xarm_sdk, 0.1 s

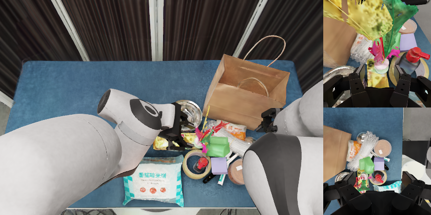R 334 -254 312, 2 0 -100, -100 -1 -2, 85. L 418 -100 108, -5 -73 -68, -100 8 -1, 55. Camera 199 -23 872, 38 3 -92, 4 -100 -1
right.set_servo_cartesian([333.6, -253.9, 311.8, -178.9, 0.1, -89.3])
right.set_gripper_position(850)
left.set_servo_cartesian([417.9, -100.5, 108.3, -179.4, -47.0, -95.1])
left.set_gripper_position(550)

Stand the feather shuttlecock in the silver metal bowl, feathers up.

left.set_servo_cartesian([412.9, -112.0, 101.1, -179.6, -47.1, -94.6])
